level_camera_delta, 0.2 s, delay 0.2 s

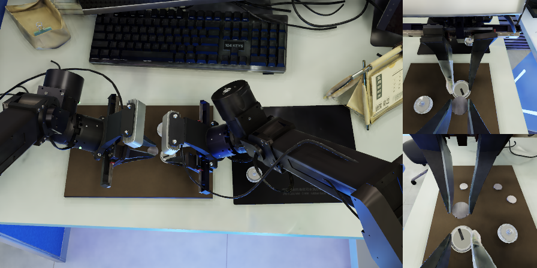R -77 785 289, -83 56 1, 2 1 100, 24. L -121 762 289, 82 57 -2, -1 -2 -100, 19. Camera 861, -3 92 39, 100 3 0

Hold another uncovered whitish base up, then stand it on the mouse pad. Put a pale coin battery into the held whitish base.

R500500500500500500489 L501498500500500499493
